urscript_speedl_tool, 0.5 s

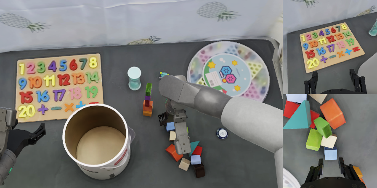R 98 1107 354, -1 100 -1, -98 -1 -22, 34. L -319 953 298, 13 61 78, 99 0 -17, 72. Camera 1149, 0 92 38, 100 0 0

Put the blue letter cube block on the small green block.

speedl(in_tool([0.000, 0.001, 0.030, -0.02, 0.00, 0.00]), a=5) # right
rq_move(135) # right
speedl(in_tool([0.000, 0.000, 0.000, 0.00, 0.00, 0.00]), a=5) # left
rq_move(0) # left
